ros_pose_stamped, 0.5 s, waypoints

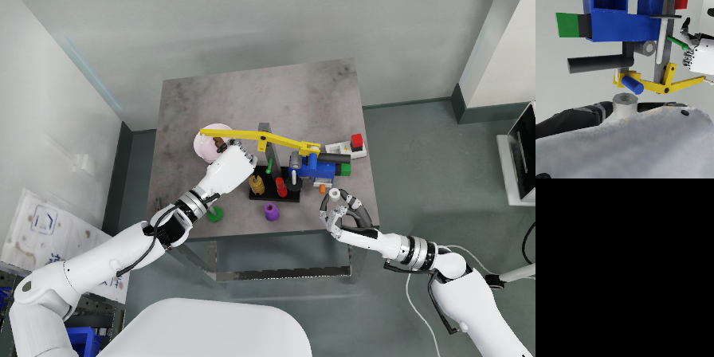R 463 -123 173, 88 47 4, -47 88 3, 21, tips -39 129 188, -45 169 207, -50 121 152, -70 125 143, -91 130 136. L 575 111 103, 69 3 -72, 37 -87 32, 36, tips 21 93 202, 22 165 214, 33 118 159, 55 122 155, 77 127 151. Camera 123 -129 908, 44 18 -88, 9 -98 -15
right_pose: {position: {x: 0.4630, y: -0.1231, z: 0.1730}, orientation: {x: -0.155, y: 0.674, z: 0.185, w: 0.698}}
right_gripper: {position: 0.0211}
right_thumb: {thumb_x: -0.0385, thumb_y: 0.1285, thumb_z: 0.1882}
right_index: {index_x: -0.0450, index_y: 0.1692, index_z: 0.2074}
right_middle: {middle_x: -0.0500, middle_y: 0.1214, middle_z: 0.1519}
right_ring: {ring_x: -0.0703, ring_y: 0.1251, ring_z: 0.1433}
right_little: {little_x: -0.0910, little_y: 0.1304, little_z: 0.1358}
left_pose: {position: {x: 0.5752, y: 0.1111, z: 0.1027}, orientation: {x: 0.896, y: 0.243, z: 0.363, w: 0.083}}
left_gripper: {position: 0.0364}
left_thumb: {thumb_x: 0.0212, thumb_y: 0.0926, thumb_z: 0.2020}
left_index: {index_x: 0.0221, index_y: 0.1647, index_z: 0.2140}
left_middle: {middle_x: 0.0330, middle_y: 0.1181, middle_z: 0.1592}
left_ring: {ring_x: 0.0548, ring_y: 0.1217, ring_z: 0.1546}
left_little: {little_x: 0.0767, little_y: 0.1268, little_z: 0.1510}

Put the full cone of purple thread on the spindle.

right_pose: {position: {x: 0.4629, y: -0.1233, z: 0.1730}, orientation: {x: -0.154, y: 0.674, z: 0.186, w: 0.698}}
right_gripper: {position: 0.0000}
right_thumb: {thumb_x: -0.0386, thumb_y: 0.1281, thumb_z: 0.1884}
right_index: {index_x: -0.0451, index_y: 0.1690, index_z: 0.2074}
left_pose: {position: {x: 0.4567, y: 0.0329, z: 0.0678}, orientation: {x: 0.833, y: 0.027, z: 0.538, w: 0.127}}
left_gripper: {position: 0.0469}
left_thumb: {thumb_x: 0.0211, thumb_y: 0.0909, thumb_z: 0.2021}
left_index: {index_x: 0.0219, index_y: 0.1664, index_z: 0.2141}
